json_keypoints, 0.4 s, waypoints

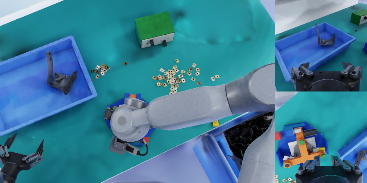R 374 74 135, 29 21 -93, 20 94 27, 30. L 299 347 139, 79 -18 -58, -24 -97 -2, 90. Camera 115 3 1254, 29 0 -96, -2 -100 0
{"right": {"points": [338.8, 48.9, 247.1, 369.0, 50.4, 128.3, 379.2, 97.3, 142.0]}, "left": {"points": [203.8, 368.5, 208.8, 286.1, 293.6, 137.8, 312.1, 400.2, 140.4]}}

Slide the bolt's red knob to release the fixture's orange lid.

{"right": {"points": [262.1, -29.0, 261.3, 280.7, -55.1, 143.1, 284.8, -5.4, 143.2]}, "left": {"points": [213.0, 369.3, 211.3, 292.2, 293.5, 137.9, 323.7, 398.4, 145.6]}}
